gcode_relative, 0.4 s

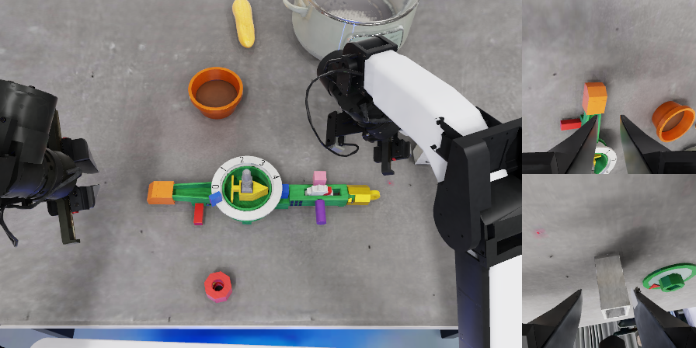R 412 -253 64, 8 -64 -77, 98 -8 17, 39. L 271 232 162, 41 -13 -90, 90 21 37, 18. Camera 4 -1 706, 46 0 -89, 3 -100 2

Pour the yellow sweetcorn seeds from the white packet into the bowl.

T1 G91 G1 X7.3 Y-3.2 Z-5.7 A-2.8 B3.9 C2.0 S39.2
T2 G91 G1 X0.2 Y-0.2 Z0.3 A-0.1 B-0.1 C0.0 S18.3
